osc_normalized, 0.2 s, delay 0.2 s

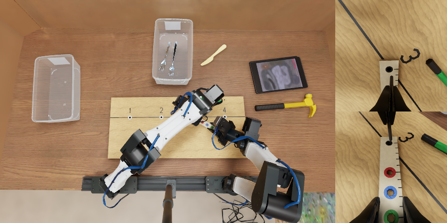R 254 -185 35, 42 68 -60, 84 -54 -2, 26. L 302 -106 77, 3 -4 -100, 85 -52 5, 4. Camera 145 0 919, 20 2 -98, 0 -100 -2

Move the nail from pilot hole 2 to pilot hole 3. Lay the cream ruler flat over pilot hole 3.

[0.000, 0.000, 0.000, 0.000, 0.000, 0.000, 1.00, 0.013, 0.017, 0.000, 0.010, 0.020, 0.011, 1.00]
